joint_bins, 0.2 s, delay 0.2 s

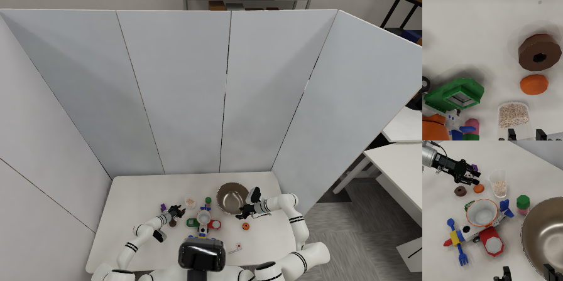R joints 22 77 -90 -83 -91 -85 -223, 354 -227 196, 18 54 -82, 84 -52 -16, 49. L joints -13 -107 111 83 130 36 -335, 437 111 82, 60 -47 -64, 62 78 1, 32. Camera -84 -34 1295, 66 -4 -75, -4 -100 1

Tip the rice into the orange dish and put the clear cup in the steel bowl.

128 128 128 128 128 128 128 212 120 124 129 113 123 121 133 140
